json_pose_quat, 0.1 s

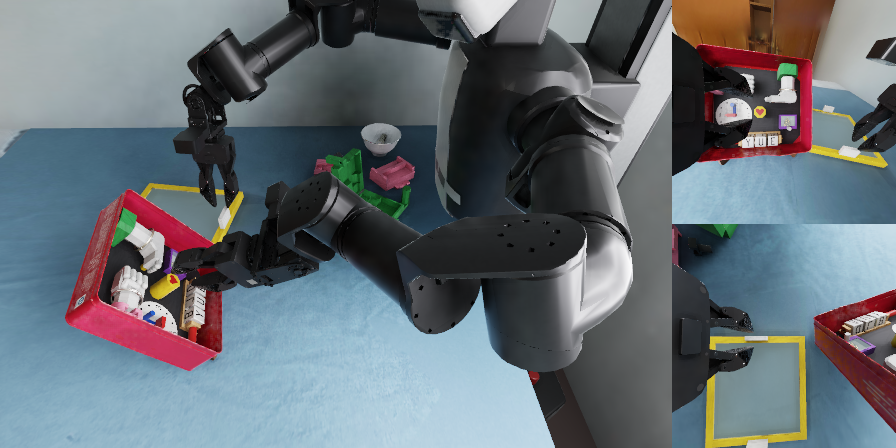R 581 -65 76, 3 18 -98, 99 -15 0, 27. L 570 233 161, 83 -20 -51, -54 -10 -84, 40. Camera 315 703 724, -1 -73 -68, -100 1 0
{"right": {"position": [0.581, -0.065, 0.076], "rotation": [0.060, -0.755, -0.649, -0.071], "gripper": 0.027}, "left": {"position": [0.570, 0.233, 0.161], "rotation": [0.260, -0.611, 0.619, -0.419], "gripper": 0.040}}

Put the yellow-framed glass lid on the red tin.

{"right": {"position": [0.581, -0.066, 0.076], "gripper": 0.028}, "left": {"position": [0.557, 0.235, 0.160], "rotation": [0.255, -0.616, 0.621, -0.412]}}
